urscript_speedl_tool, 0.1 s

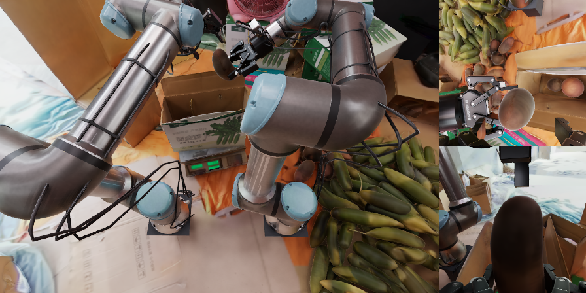R 15 601 630, -81 52 -28, -28 8 96, 62. L -42 503 622, 50 86 8, -85 50 -15, 87. Camera 1128, -2 88 47, 100 2 0

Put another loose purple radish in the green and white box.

speedl(in_tool([-0.002, 0.002, -0.009, 0.00, -0.32, -0.03]), a=5) # right
rq_move(189) # right
speedl(in_tool([0.000, -0.003, 0.044, 0.01, -0.02, 0.01]), a=5) # left
rq_move(0) # left
